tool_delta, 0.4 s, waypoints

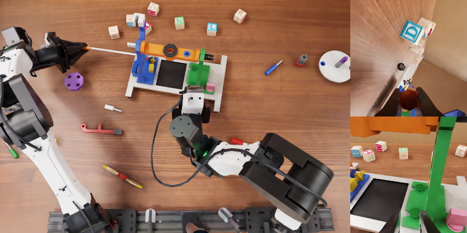R 35 780 319, -1 26 97, 100 0 2, 19. L -299 822 486, 78 35 51, 8 -87 48, 15. Camera 886, -1 95 30, 100 1 0

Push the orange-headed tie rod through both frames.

R500500500499500500499 L494503510503497501486
